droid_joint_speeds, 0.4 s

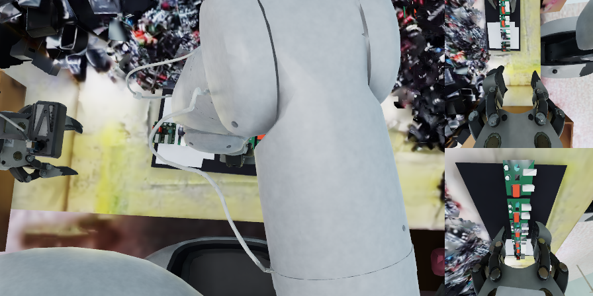R joints 25 -101 -71 -100 -161 -1 -19, 300 -82 23, 0 -1 -100, -100 5 -1, 53. L joints 16 -16 9 -122 47 -35 -21, 263 155 145, 0 -59 -81, -100 6 -4, 52. Camera 157 -201 942, 13 16 -98, 3 -99 -16

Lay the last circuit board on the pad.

[0.38, 0.36, 0.00, -0.46, 0.20, -0.11, 0.12, 0.56, 0.00, 0.00, 0.00, 0.00, 0.00, 0.00, 0.00, 0.56]
